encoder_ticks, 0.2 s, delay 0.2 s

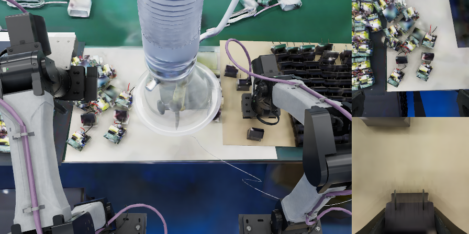R joints 8 100 56 -33 2 8, 335 -187 26, 22 0 -97, 1 -100 0, 40. L joints 13 74 90 -80 6 12, 268 274 293, 45 0 -89, -1 -100 0, 90. Camera -86 44 909, 41 0 -91, 1 -100 0
2141,3187,2681,1677,2070,2133,40,2192,2886,3068,1138,2112,2183,90

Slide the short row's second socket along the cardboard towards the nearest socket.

2138,3185,2677,1693,2072,2135,55,2192,2886,3068,1138,2112,2183,90
